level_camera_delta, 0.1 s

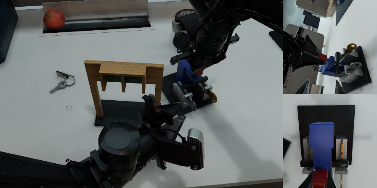R 136 487 447, -8 98 18, 91 -1 41, 16. L 77 460 300, 67 15 73, 16 92 -34, 31. Camera 611, 0 80 60, 100 0 0

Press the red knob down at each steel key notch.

R500503500500500500484 L500500500500500500501
